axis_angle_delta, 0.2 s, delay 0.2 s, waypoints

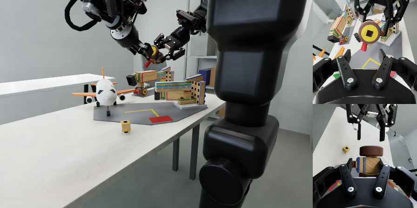R 345 16 273, 27 79 -55, 87 5 50, 59. L 356 94 279, 30 -82 -49, -94 -16 -31, 64. Camera -131 587 296, 62 -73 -29, -77 -64 0

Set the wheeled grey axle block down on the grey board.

right position: -0.5 -1.7 -1.0; rotation: 0.67 0.68 0.28 11.8; gripper: 1.9
left position: -0.6 -1.5 -5.8; rotation: -0.41 -0.18 -0.89 8.1; gripper: 4.8
